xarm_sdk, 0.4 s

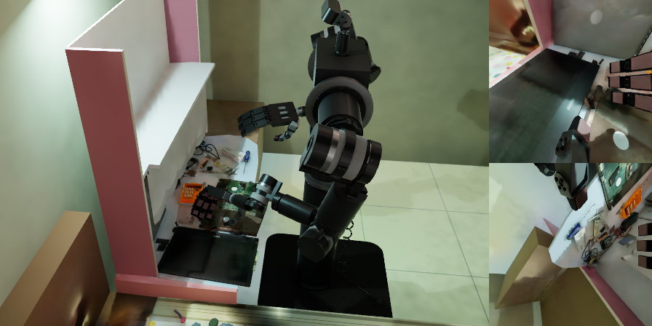R 274 -423 177, 31 67 -67, 94 -34 9, 117, tips -36 85 166, 68 209 226, 63 236 201, 63 256 169. L 431 110 53, -16 -36 -92, -99 7 14, 88, tips -28 -96 159, 6 -184 189, -3 -212 168, -3 -230 138. Camera 117 1550 1361, 12 -82 -56, -99 -14 0
right.set_servo_cartesian([274.0, -423.3, 177.4, 172.0, -47.3, 76.1])
right.set_gripper_position(850)
right.move_thumb(-35.9, 85.4, 166.2)
right.move_index(67.5, 209.2, 225.8)
right.move_middle(63.5, 236.2, 200.6)
right.move_ring(63.0, 256.1, 169.0)
left.set_servo_cartesian([430.8, 109.8, 52.8, 171.3, -21.8, -91.1])
left.set_gripper_position(616)
left.move_thumb(-28.5, -95.7, 158.9)
left.move_index(6.3, -184.3, 189.1)
left.move_middle(-2.7, -212.3, 168.2)
left.move_ring(-3.3, -230.2, 137.9)

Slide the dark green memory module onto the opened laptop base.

right.set_servo_cartesian([274.1, -423.2, 177.5, 171.9, -47.3, 76.2])
right.set_gripper_position(849)
right.move_thumb(-35.8, 85.5, 166.1)
right.move_index(67.2, 209.1, 225.7)
right.move_middle(63.0, 236.1, 200.5)
right.move_ring(62.6, 256.0, 168.9)
left.set_servo_cartesian([427.5, 106.8, 52.8, 171.2, -22.0, -90.9])
left.set_gripper_position(611)
left.move_thumb(-28.3, -96.1, 158.2)
left.move_index(6.0, -184.1, 189.0)
left.move_middle(-3.1, -211.9, 167.9)
left.move_ring(-3.8, -229.8, 137.7)
